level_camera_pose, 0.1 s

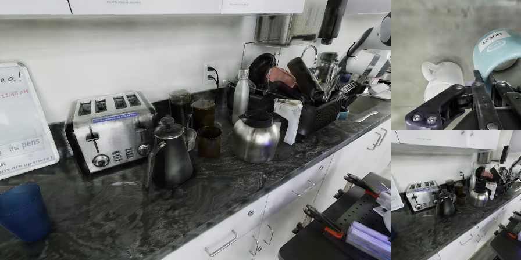R 827 453 988, -7 99 15, -87 1 -50, 10. Camera 583, -1 50 87, 100 3 0
R707613497493599515413501450010

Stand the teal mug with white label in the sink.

R707618498490598516414500449000
